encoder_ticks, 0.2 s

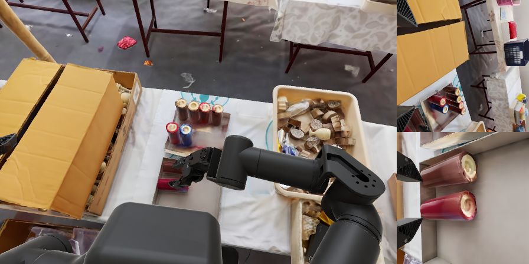R joints -76 -33 92 -118 117 -51 -11, 307 82 93, -6 57 -82, -100 -5 4, 56. L joints 64 49 120 -135 84 76 -42, 266 435 446, 75 -32 -58, -39 -92 1, 108. Camera 99 -52 923, 44 9 -89, 20 -98 0
1188,1667,3092,710,3381,1473,1920,56,2777,2604,3418,508,3004,2908,1567,108

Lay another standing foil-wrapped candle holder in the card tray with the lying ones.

1177,1630,3039,723,3305,1477,1887,78,2777,2604,3418,508,3004,2908,1567,108
